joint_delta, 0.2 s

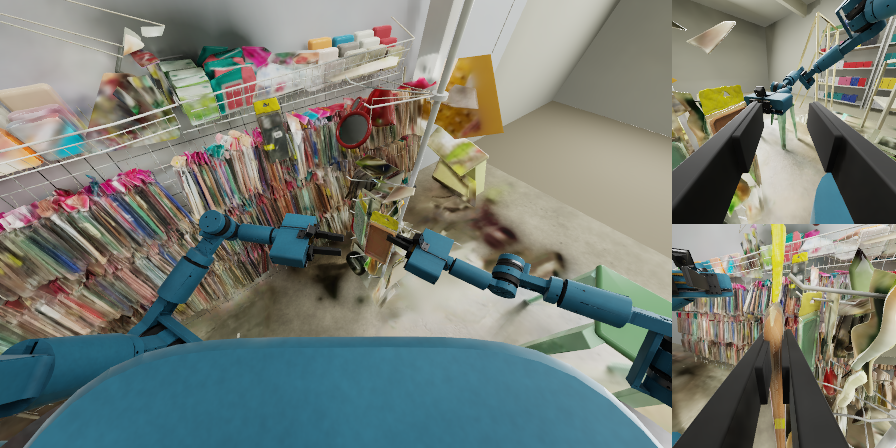R joints 130 -48 15 94 -140 -17 12, 469 -165 725, 56 83 -1, 83 -56 0, 7. L joints -108 -90 121 -98 -91 68 65, 401 -2 787, -18 -98 2, -98 18 0, 37. Torso joints 37. Base. Camera 63 2 1268, 65 0 -76, -1 -100 0

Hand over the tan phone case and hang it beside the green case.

R502499498496499497502493 L500500500500500500500499 B500500500
